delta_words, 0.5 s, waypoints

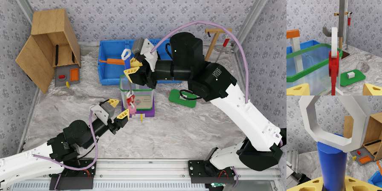R -44 473 355, -94 27 23, 23 -2 97, 16. L -80 661 325, 69 -1 72, 72 -1 -69, 49. Camera 943, 0 87 49, 100 0 0

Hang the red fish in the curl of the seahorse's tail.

R away 1 tipaway 0 close 16 L right 28 up 14 away 26 tipaway 2 cw 2 tipright 2 close 1
